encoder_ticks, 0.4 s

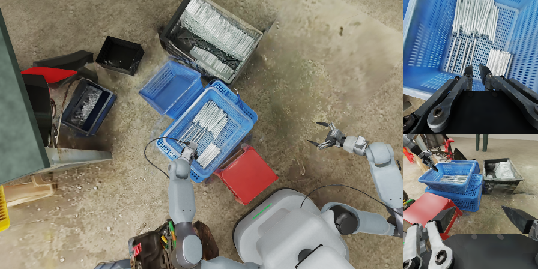R joints -134 51 108 122 52 -35 -51, 296 -447 520, 74 32 -60, 38 -93 -3, 101. L joints 134 67 -71 -70 -89 27 35, 616 78 372, 15 -38 -91, -90 -43 4, 16. Camera 573 59 1728, 6 -4 -100, -63 -78 0
525,2633,3281,3438,2642,1655,1462,101,3574,2809,1238,1251,1035,2360,2441,16

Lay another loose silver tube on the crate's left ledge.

525,2633,3281,3438,2642,1655,1462,101,3685,2942,1273,1408,1122,2265,2486,16
